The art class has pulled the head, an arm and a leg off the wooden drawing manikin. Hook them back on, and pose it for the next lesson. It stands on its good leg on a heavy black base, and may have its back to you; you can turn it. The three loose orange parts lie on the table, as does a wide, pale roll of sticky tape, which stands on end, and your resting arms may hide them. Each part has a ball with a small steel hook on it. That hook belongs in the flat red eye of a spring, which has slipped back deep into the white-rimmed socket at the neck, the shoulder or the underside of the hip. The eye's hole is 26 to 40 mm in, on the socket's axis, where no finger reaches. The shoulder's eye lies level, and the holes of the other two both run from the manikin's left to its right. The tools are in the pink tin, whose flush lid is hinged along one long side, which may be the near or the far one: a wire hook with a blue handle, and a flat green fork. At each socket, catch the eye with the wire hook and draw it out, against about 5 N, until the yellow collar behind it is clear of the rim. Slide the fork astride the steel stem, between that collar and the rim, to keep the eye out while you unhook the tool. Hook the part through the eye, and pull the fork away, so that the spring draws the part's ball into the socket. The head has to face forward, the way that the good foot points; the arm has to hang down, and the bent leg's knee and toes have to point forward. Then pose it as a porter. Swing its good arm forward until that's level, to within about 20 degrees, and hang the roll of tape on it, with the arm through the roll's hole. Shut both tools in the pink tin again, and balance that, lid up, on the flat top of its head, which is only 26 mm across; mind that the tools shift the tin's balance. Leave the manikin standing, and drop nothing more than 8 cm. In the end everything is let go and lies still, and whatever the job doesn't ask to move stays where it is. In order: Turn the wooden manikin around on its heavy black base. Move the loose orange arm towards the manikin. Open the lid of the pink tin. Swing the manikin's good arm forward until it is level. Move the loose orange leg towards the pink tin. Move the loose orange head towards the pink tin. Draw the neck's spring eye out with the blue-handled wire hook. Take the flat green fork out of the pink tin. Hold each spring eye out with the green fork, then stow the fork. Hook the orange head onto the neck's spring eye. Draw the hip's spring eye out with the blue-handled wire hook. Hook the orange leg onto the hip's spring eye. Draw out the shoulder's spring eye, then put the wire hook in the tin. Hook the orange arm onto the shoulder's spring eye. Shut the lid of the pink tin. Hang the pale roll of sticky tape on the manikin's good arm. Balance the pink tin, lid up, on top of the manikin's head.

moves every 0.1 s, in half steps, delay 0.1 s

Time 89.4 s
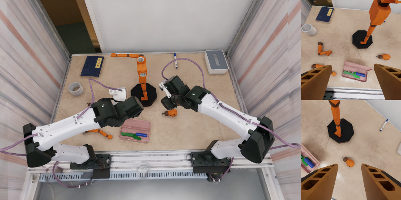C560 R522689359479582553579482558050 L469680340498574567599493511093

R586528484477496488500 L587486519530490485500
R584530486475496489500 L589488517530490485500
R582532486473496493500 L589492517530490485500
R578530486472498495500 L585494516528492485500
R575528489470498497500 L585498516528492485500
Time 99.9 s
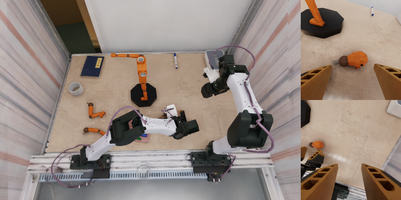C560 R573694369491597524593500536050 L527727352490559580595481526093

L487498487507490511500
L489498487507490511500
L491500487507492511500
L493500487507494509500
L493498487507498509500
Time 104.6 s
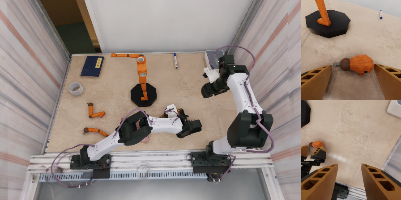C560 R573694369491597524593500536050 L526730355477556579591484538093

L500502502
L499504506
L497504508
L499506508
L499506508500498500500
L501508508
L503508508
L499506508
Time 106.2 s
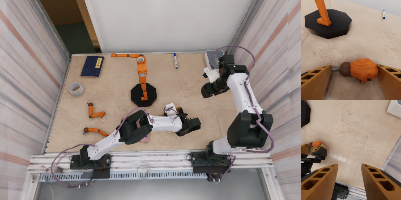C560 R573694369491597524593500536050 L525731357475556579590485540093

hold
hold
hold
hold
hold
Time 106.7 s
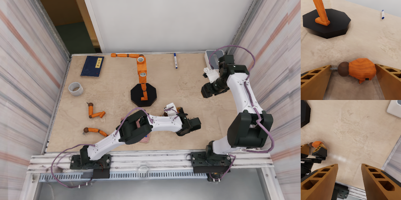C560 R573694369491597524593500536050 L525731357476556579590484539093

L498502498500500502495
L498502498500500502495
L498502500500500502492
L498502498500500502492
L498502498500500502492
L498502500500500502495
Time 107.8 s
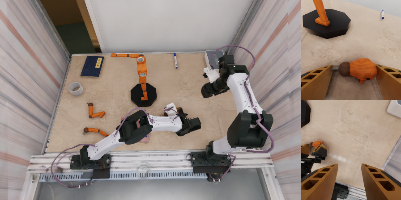C560 R573694369491597524593500536050 L525731357476556579591484539087

L492476497498500504500
L488450495495500508500
L481426486490502503500
L482402480484504496500
L469374471477504484500
L453350463472506477500
L434348459467506473500
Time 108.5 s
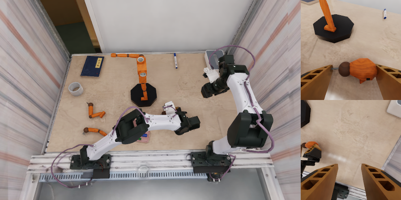C560 R573694369491597524593500536050 L520723354474560576592490539087

L426360460463506472500
L411386467457504470500
L404404470455504469500
L406424473455502467500
L416434476459502464500
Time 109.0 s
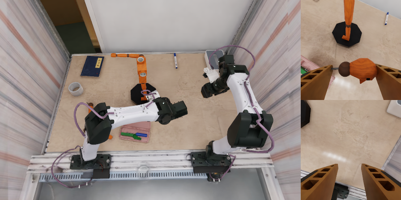C560 R573694369491597524593500536050 L504699350485577562589483542087

L434448475463504466500
L436458480463504464500
L437460484464504460500
L447466485469504465500
L449468489472502459500
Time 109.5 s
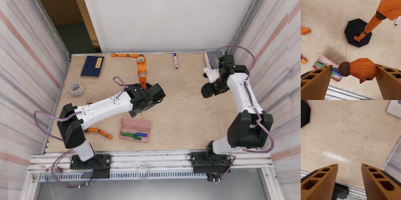C560 R573694369491597524593500536050 L486692351495589545584479550087

L449474491470502457500
L465480488476502461500
L466480499478500458500
L466486499476500453500
L478486496482502458500
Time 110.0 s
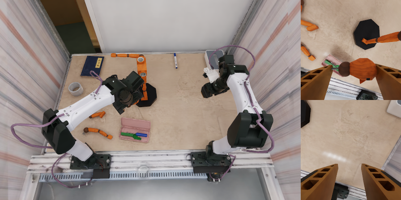C560 R573694369491597524593500536050 L472692353505595529576477560087

L476490504484498456500
L479494506484498454500
L493490505490502457500
L488496519492496457500
L494506521491496453500
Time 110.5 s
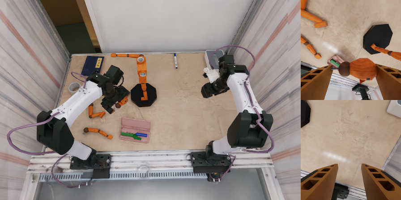C560 R573694369491597524593500536050 L459697355515598515566479572087

L504504520494498457500
L501518528492494459500
L509532531490492459500
L513528527492494461500
L509538529492490463500
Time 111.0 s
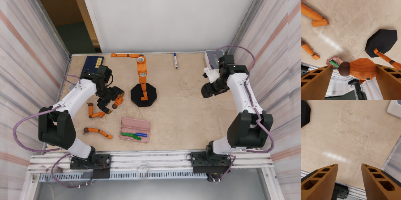C560 R573694369491597524593500536050 L453705358528596505555480581087

L515540532492490463500
L519538530494492463500
L519544528491490467500
L526540525493490467500
L528528523497492470500
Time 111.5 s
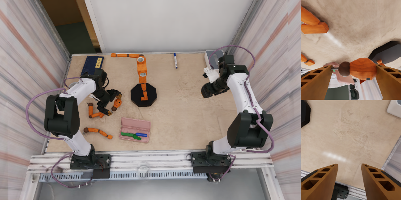C560 R573694369491597524593500536050 L450718361536593496545486588087

L526524519499492474500
L526518517502494476500
L526510517504494478500
L525510515504494480500
L523504516504494480500
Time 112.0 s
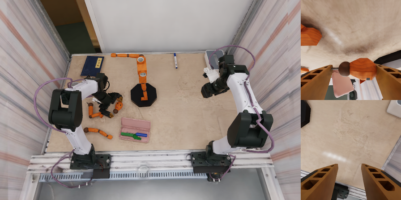C560 R573694369491597524593500536050 L450726361540591492543489590087

L521502516506496480500
L521498514506496480500
L521496510504496480500
L521496506504496482500
L522498504502496482500
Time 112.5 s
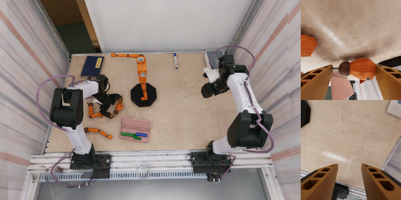C560 R573694369491597524593500536050 L450730362540591492543489590087

L522498502502496482500
L522498502502496482500
L522498504502496484500
L522498504502498484500
L520498504501498486500
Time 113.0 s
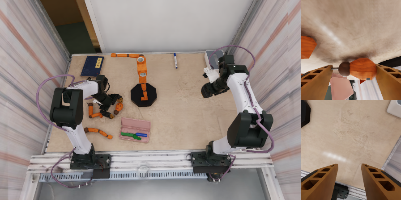C560 R573694369491597524593500536050 L450730362541591492542489590087

L520498504501498486500
L522498504501498486500
L520498502501498486500
L514498501501498490500
L508498501499498492500
L504496500
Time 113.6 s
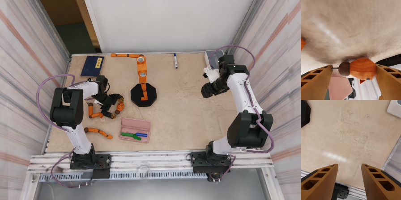C560 R573694369491597524593500536050 L452730362546588493540486590087

L502496500
hold
hold
hold
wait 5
L498496500500500502514
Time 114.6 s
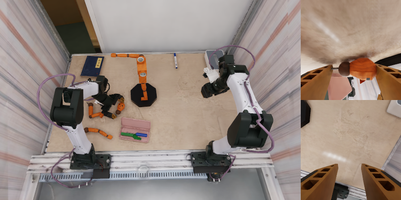C560 R573694369491597524593500536050 L453730362548588493540485590087

L498496500500500502507
L498498500500500502505
L500498504
L499498506
L500498504
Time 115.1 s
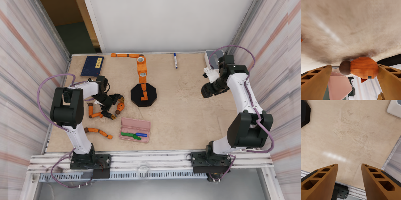C560 R573694369491597524593500536050 L453730362548588492540486591093

L498494502504500500500
L498488502506500501500
L496482500508498501500
L496478500510498501500
L494472499512498499500
L494468497514498499500
L492464495516498500500
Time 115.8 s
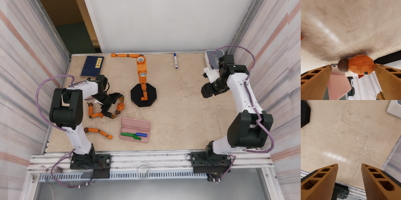C560 R573694369491597524593500536050 L453728363548588495539484591093

L491462493516498500500
L492446483512502501500
L492432475506506503500
L494448475502506504500
L495462485504504502500
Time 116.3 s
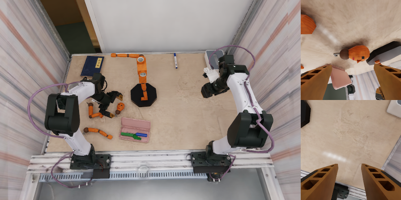C560 R573694369491597524593500536050 L452720361548588498539480590093

L497478492506504503500
L498484496506504501500
L498484498508504501500
L500484500510504501500
L500486502510504501500
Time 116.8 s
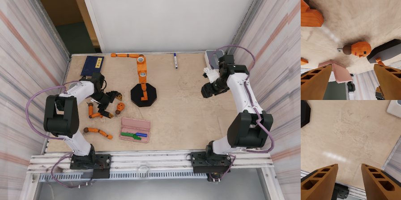C560 R573694369491597524593500536050 L451718359547588497539482590093

L500492500506504501500
hold
L500504498
L500504498
L500504498
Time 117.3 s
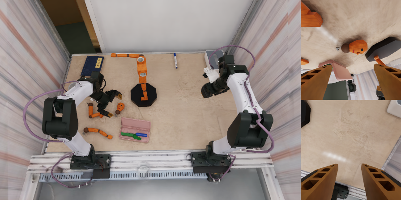C560 R573694369491597524593500536050 L451716360547588500540479589093

L500504498
L500504498
L500504498
L500504498
hold
L500504498
L505498486508512503500
L511492473515526508500
L514488459521538510500
L519480454527546511500
L515480453525546509500
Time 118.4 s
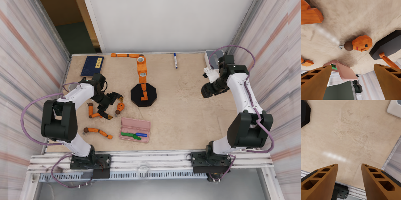C560 R573694369491597524593500536050 L453716355544590500554474580093

L511484451521548510500
L506484456519548510500
L506482458517550510500
L502480462517550510500
L501478466517550508500
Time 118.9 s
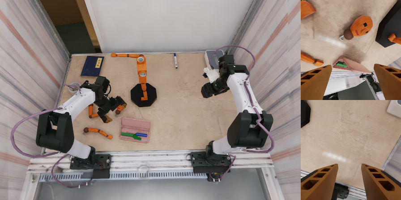C560 R573694369491597524593500536050 L455713347539592498574470560093

L499476470517550508500
L499474474517550508500
L500472480520552506460
L499466488520552506460
L501462494522552504460
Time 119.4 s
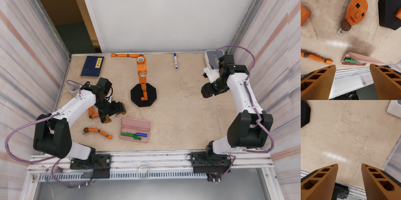C560 R573694369491597524593500536050 L454711341534594494589470534064

L502458498522552504475
L502458498522554504484
L502458498522554504500
L502460500522554502500
L502462502520552502500
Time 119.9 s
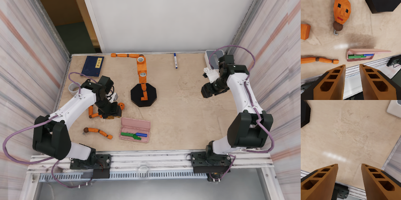C560 R573694369491597524593500536050 L454706339528596493596472499029

L502462502520552502500
L504462504520552504500
L504464504518554504500
L506466505518554504500
L506470505516552504500
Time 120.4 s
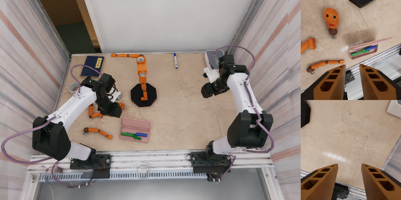C560 R573694369491597524593500536050 L454701339525597493592474471029

L508474505516552504500
L510478505514552505500
L511480507514552505500
L515484508512552505500
L518488506512552505500
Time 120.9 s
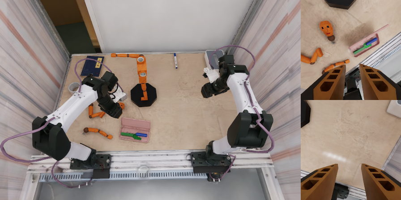C560 R573694369491597524593500536050 L455698339520598494579480442029

L520492506512550505500
L522492504514550505500
L526496505514550505500
L530498505514550505500
L534502505512550505500
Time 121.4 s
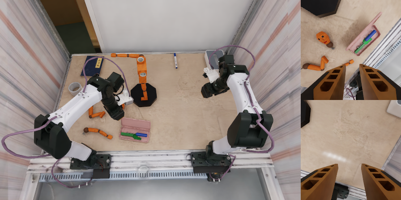C560 R573694369491597524593500536050 L458698337514599494555487418029

L539504508514548505500
L546508507514548503500
L554512505516546502500
L562520504518546500500
L570528503518546500500
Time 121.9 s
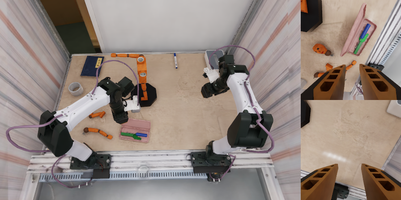C560 R573694369491597524593500536050 L465700334508600495528493404029

L577538496516544502500
L577550490514542501500
L559542494510528501500
L555542493510524501500
L555538493508520499500
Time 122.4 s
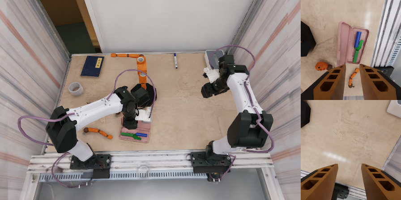C560 R573694369491597524593500536050 L476706330505600498504498400029

L556540487508522501500
L541532492506514499500
L535528495506512499500
L531526495504510498500
L533528493504510500500
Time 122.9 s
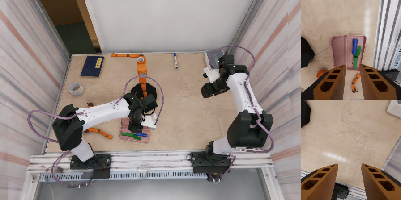C560 R573694369491597524593500536050 L482711327503600500493500400029

L531528493502510500500
L527524495502508500500
L525520494502506500500
L523520494502506500500
L523520492502506500500
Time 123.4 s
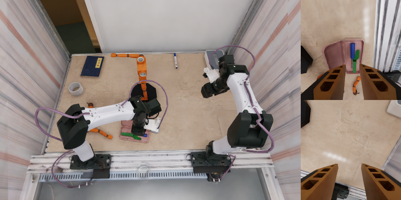C560 R573694369491597524593500536050 L485714325501600499488499401029

L523518494
L518514498
L516512502
L514512503
L514512503
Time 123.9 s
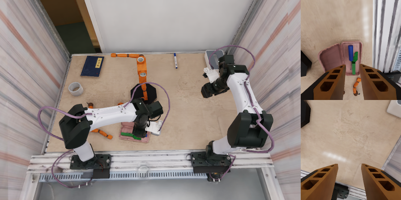C560 R573694369491597524593500536050 L486715323500600499485499401029

L514512503
L512510503
L508506503
L504502502
hold
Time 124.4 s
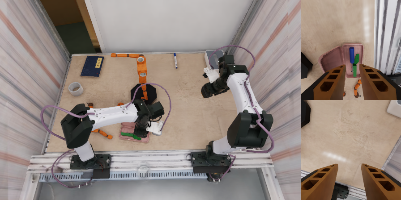C560 R573694369491597524593500536050 L488717324501600500485500401029

hold
hold
hold
L506520503500502498500
L513540507503502494500
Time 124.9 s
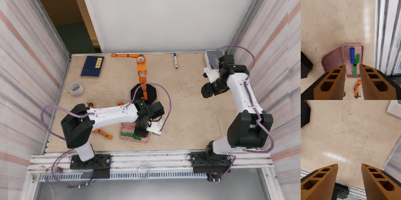C560 R573694369491597524593500536050 L488717324501600500485500401029

L513538507503502494500
L510538505
L508532505502502496500
L506526505
L504524502
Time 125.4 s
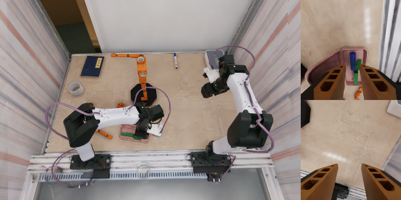C560 R573694369491597524593500536050 L488724324502600500485501401029

L502522502
L500516502
L502518502
L504516502
L502518502
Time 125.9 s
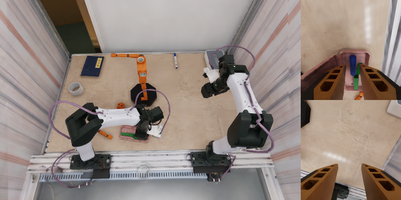C560 R573694369491597524593500536050 L488728324502600501485501401029

L498518500500502502500
L496518500
L494516497498502504500
L496512498
L498506500
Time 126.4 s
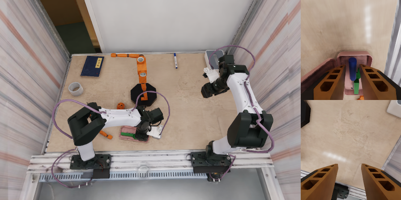C560 R573694369491597524593500536050 L488731324501600500485500401029

hold
hold
hold
L500500500500502500471
L500500500500502500471
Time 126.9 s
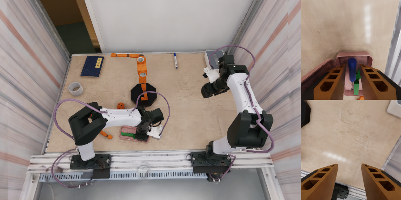C560 R573694369491597524593500536050 L488732324500600500485500401015

L500500500500500500486
L500500500500500500486
L500500500500500500486
L488472495498500504490
L477446488493502509490
L477444488493502509490
L490418495496502500490
L500398500497504490490
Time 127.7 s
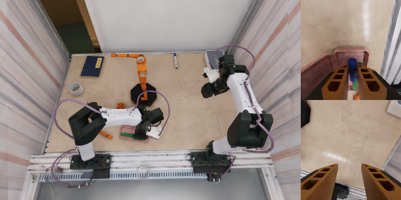C560 R573694369491597524593500536050 L486729323496600497485497401015

L504408500497504488490
L506402503496506478490
L502400504493506473490
L501396506491506469490
L509384511492506461490
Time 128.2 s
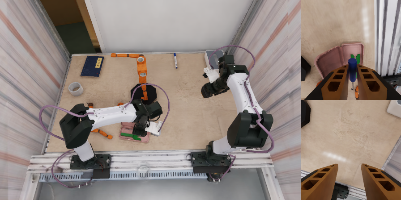C560 R573694369491597524593500536050 L487715325506600498483499402015

L509382509492508459490
L505384509490508459490
L505382509490508459490
L507380509492508457490
L507382507492508457490
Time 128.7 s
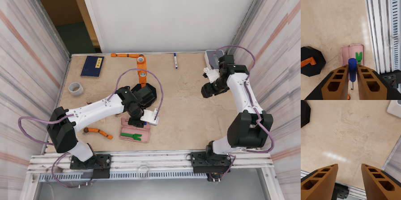C560 R573694369491597524593500536050 L488698331527596496481501402015

L507380507492508455490
L507378509492506455490
L507378509494506455490
R483496484496496498500 L507376509495506453490
R465492468492492495500 L505374509495508451490
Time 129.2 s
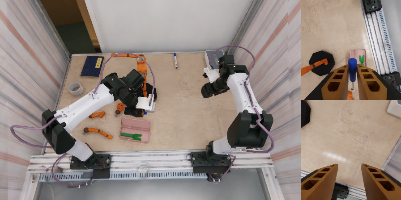C560 R573694369491597524593500536050 L489684336544589494482502402015

R456488455488490495500 L505376509495508451490
R443482448491486493500 L505376511495508451490
R439474446495488491500 L507380511495508451490
R439470450497488492500 L509388511495508453490
R436472451499488492500 L509396515492506455490
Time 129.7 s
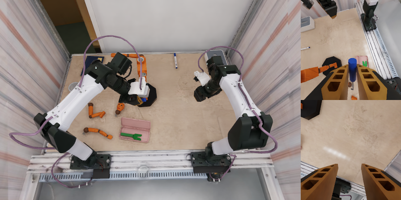C560 R560693362490598517587500549050 L488663344566575494484507402015

R436474455499488492500 L508398519492506455490
R435472461503488492500 L508396521492506455490
R435470463505488492473 L508394523495506453490
R435472465505488492473 L506394523495506453490
R433474467505488494486 L504396522495506453490
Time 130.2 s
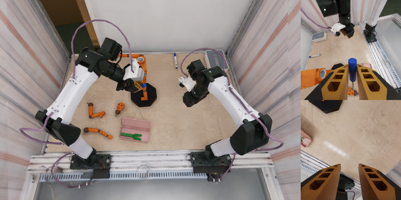C560 R545691354491599514580498560031 L489651351579561494487508401015

R433478469505488494500 L503396526497506453490
R431486471503486492500 L503398528497506453490
R431492471499486492500 L503398530497504453490
R428498473499486490500 L501402532497504453490
R428500475499486492500 L500402536500502456490
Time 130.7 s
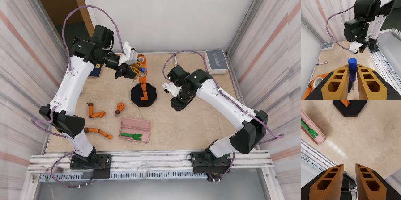C560 R527689346491599514568496573024 L490637361591541495491509401015

R426502475499484492500 L498402540504502456490
R426504475499484492500 L498412536506502460490
R426508475499484492500 L495422530506502464490
R426510475499482492500 L495430526507502469490
R426514475499482492500 L496440522505504472490
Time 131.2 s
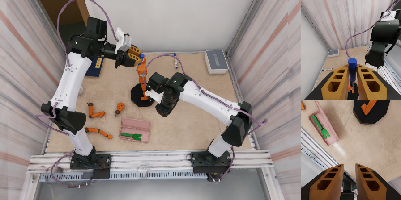C560 R511690340491599510557496582024 L490628369597526499496511401015

R426516477499482492500 L494450520504504476490
R426518477499482492500 L492454515504504478490
R426522477497482492500 L493460513504504478490
R426526477495482493500 L491462511502504480490
R428530475495482493500 L489456507506504480490
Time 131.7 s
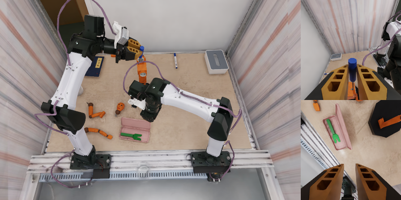C560 R493694334492599507543497590024 L490626376599517500499509400015

R430536475493480493500 L488444499510504481490
R428540473491478493500 L488446497510504481490
R428542473488478495500 L487448493510504483490
R433548471486476495500 L485446490512504483490
R435552471486476495500 L483440486514504483490
